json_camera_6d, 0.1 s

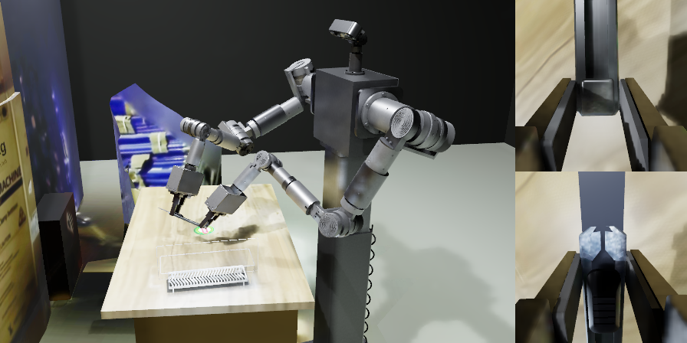R -288 141 1850, -34 94 1, 37 12 92, 21. L -179 180 1800, -66 74 17, 39 13 91, 21. Camera 867, 0 -94 -34
{"right": {"position": [-0.288, 0.141, 1.850], "rotation": [-0.864, -0.314, 0.393, 0.374, 0.120, 0.920], "gripper": 0.021}, "left": {"position": [-0.179, 0.180, 1.800], "rotation": [-0.648, -0.664, 0.373, 0.387, 0.134, 0.912], "gripper": 0.021}}

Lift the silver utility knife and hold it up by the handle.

{"right": {"position": [-0.288, 0.141, 1.849], "rotation": [-0.863, -0.313, 0.397, 0.378, 0.122, 0.918], "gripper": 0.038}, "left": {"position": [-0.179, 0.180, 1.801], "rotation": [-0.649, -0.660, 0.378, 0.388, 0.140, 0.911], "gripper": 0.000}}
